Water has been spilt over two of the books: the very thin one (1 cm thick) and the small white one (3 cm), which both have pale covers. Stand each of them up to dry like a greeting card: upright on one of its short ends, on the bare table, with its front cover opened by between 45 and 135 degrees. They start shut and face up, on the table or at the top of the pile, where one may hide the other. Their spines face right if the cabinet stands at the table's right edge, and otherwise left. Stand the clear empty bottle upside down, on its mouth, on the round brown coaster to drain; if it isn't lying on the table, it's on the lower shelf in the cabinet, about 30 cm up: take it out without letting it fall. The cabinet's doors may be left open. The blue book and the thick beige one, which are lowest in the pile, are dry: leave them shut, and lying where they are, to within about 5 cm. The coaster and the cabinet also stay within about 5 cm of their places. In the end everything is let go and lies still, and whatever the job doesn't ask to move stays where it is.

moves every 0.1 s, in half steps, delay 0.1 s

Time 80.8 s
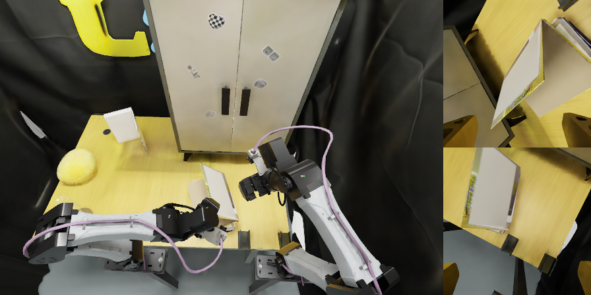C555 R529670336481589541589499545094 L491707322541576550449565444067

L487542515531534529500
L485538515527528527500
L483526515523518521500
L481524515521516519500
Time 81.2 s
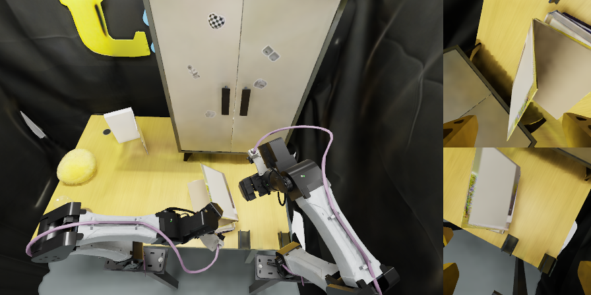C555 R529670336481589541589499545094 L492712322543575550435564460067

L479526515519514517500
L475532513519514521500
L475534513519514521500
L477532513517514521500
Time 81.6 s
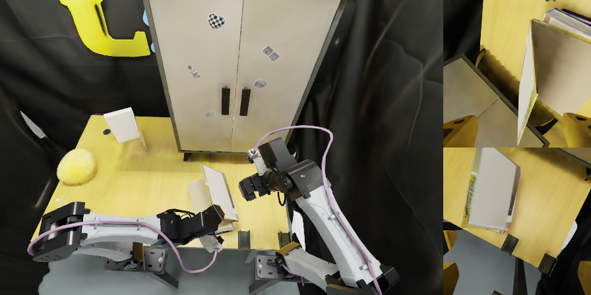C555 R529670336481589541589499545094 L493713322544574551430564468067

L475526513515508517500
L475520513511504514500
L473518513509500512500
L471518513509498512500
